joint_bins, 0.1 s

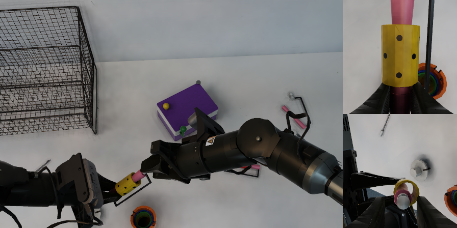R joints 36 83 -53 57 40 6, 224 15 204, 9 76 -64, -11 -63 -77, 27. L joints -9 77 -32 -67 54 107, 203 100 141, 10 -73 -67, -96 -25 12, 16. Camera 10 -6 783, 49 -3 -87, -6 -100 0

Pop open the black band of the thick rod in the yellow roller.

128 128 128 128 128 128 47 128 128 128 128 128 128 0
